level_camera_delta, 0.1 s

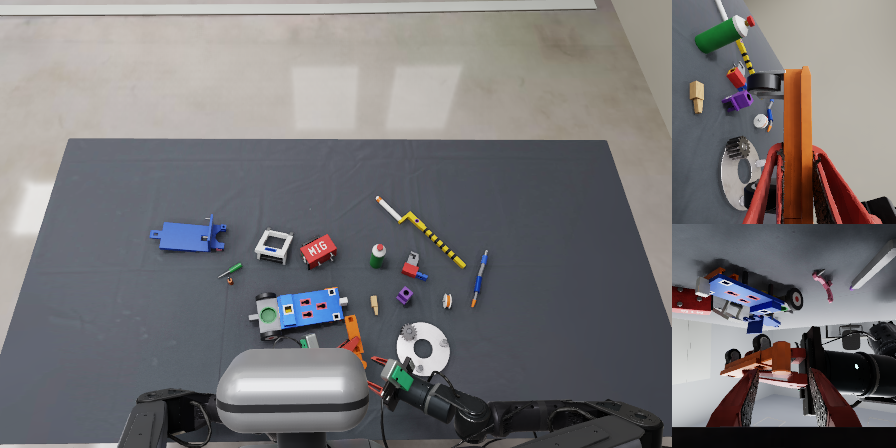R 96 1036 157, -79 40 46, -51 -1 -86, 46. L 59 1041 221, 69 11 72, 34 -92 -18, 16. Camera 1208, 2 89 45, 100 -2 0

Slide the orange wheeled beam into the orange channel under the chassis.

R497503504500500499499 L500500500500500500484
